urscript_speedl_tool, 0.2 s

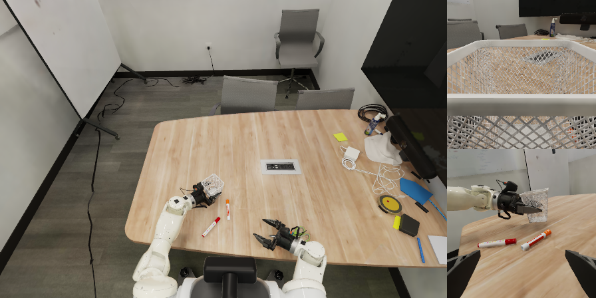R 161 1098 441, -84 12 53, 54 19 82, 89. L -70 1120 680, 74 29 61, 63 0 -77, 84. Camera 1196, -1 75 66, 100 2 0

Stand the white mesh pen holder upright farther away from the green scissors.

speedl(in_tool([0.000, 0.000, 0.000, 0.00, 0.00, 0.00]), a=5) # right
rq_move(2) # right
speedl(in_tool([-0.060, -0.113, -0.230, 0.32, 0.01, -0.11]), a=5) # left
rq_move(47) # left
